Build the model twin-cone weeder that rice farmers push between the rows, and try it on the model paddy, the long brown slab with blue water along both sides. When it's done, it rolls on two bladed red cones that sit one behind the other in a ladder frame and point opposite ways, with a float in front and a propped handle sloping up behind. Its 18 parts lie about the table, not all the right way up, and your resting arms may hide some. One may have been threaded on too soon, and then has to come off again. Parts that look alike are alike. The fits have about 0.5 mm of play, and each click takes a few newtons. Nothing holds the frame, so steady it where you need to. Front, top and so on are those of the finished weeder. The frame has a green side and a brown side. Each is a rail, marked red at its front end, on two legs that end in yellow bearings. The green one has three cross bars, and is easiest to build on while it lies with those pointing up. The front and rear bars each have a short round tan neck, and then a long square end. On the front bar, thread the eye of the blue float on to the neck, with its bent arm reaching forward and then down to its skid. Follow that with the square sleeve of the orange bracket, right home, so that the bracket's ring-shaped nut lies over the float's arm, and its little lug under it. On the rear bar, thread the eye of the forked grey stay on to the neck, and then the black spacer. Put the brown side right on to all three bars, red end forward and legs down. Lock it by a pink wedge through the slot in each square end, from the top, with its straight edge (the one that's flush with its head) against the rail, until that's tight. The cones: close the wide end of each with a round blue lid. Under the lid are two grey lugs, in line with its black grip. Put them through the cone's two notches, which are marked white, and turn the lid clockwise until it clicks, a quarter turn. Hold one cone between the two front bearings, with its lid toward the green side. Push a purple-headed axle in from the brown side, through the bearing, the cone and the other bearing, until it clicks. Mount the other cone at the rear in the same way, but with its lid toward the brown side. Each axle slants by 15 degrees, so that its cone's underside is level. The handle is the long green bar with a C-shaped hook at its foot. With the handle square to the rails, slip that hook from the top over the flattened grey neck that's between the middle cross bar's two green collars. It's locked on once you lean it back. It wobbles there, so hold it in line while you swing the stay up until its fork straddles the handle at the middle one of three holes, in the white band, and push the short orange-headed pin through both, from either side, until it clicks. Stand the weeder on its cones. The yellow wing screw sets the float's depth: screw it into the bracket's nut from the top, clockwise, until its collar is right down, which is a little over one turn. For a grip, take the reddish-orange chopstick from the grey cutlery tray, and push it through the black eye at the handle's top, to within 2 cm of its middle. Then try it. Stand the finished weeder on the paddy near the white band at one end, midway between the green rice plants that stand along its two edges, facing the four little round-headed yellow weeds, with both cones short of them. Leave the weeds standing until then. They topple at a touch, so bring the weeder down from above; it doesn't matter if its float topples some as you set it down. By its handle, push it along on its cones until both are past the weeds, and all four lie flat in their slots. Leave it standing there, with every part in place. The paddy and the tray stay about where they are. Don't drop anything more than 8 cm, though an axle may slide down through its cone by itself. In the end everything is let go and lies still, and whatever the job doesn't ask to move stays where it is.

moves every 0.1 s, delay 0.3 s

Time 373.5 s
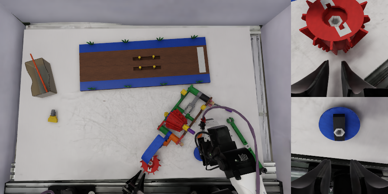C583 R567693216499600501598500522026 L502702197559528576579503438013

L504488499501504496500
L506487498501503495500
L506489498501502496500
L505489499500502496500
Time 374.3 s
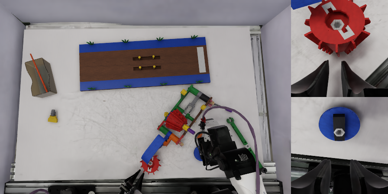C583 R566693216499600501598500522026 L502700197563528572575501434013

L501498500
hold
hold
hold
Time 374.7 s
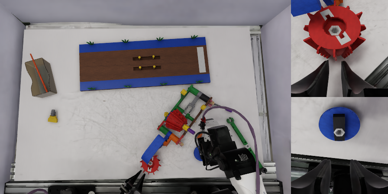C583 R566693216499600501598500522026 L503698197564525572575499434013

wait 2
L501501502
L502501503
L504501504
L505501505
L505502505
L506503505
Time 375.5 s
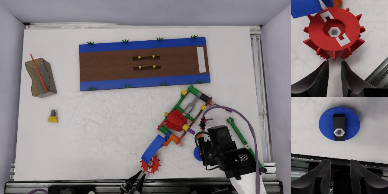C583 R566693216499600501598500522026 L503697198564525573575498434013

L506502504
L506502502
L505501500
L505500499
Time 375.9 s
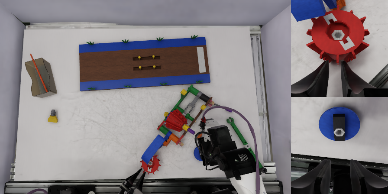C583 R566693216499600501598500522026 L503698200563525573576499435013

L504500500
L504501500
L504500500
L504500500
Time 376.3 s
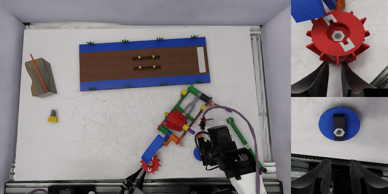C583 R566693216499600501598500522026 L503698200564525573575499434013

L504498500
L504497500
L503496500
L502497500
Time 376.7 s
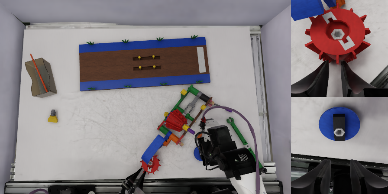C583 R566693216499600501598500522026 L503699200564526572575500434013

hold
hold
hold
hold
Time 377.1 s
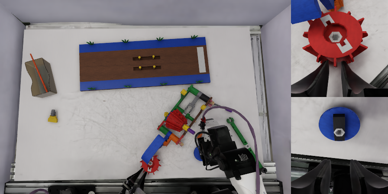C583 R566693216499600501598500522026 L504698200564525572575499434013

L499500500501500500486
L499500500501500500486
L499500500501500500491
hold
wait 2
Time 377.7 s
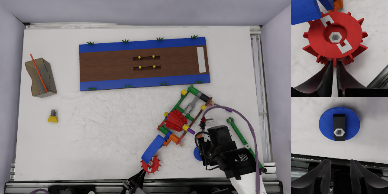C583 R566693216499600501598500522026 L504698200564525572575499434003

hold
L498502500
L498502500
L498501500
